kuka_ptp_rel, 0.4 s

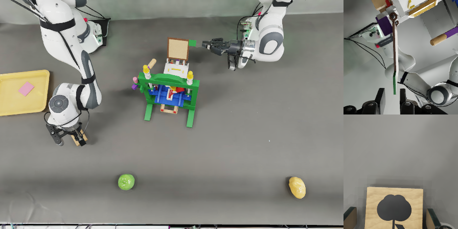R joints 48 39 -39 -124 22 159 50, 590 -492 16, 15 -21 -97, -80 -61 0, 84. L joints 9 0 -29 -169 -100 92 15, 187 167 221, -18 -98 -1, 89 -16 42, 20. Camera 827 39 1061, -32 -4 -95, 0 100 -4

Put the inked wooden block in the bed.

R: PTP_REL {A1 -0.79, A2 0.42, A3 0.70, A4 -0.17, A5 0.49, A6 0.71, A7 0.08}
R: GRIP(85.0)
L: GRIP(20.3)
